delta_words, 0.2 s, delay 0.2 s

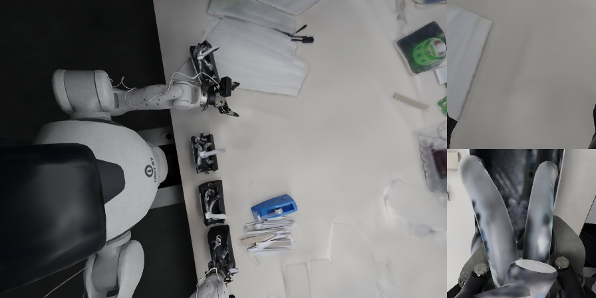R -18 845 -487, 7 99 -15, -95 2 -30, 27. L 75 815 233, 97 26 -1, 0 -3 -100, 120. Camera 1036, 1 100 3, 100 -1 0

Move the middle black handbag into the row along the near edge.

R left 3 down 9 near 3 tipnear 1 tipleft 1 close 27
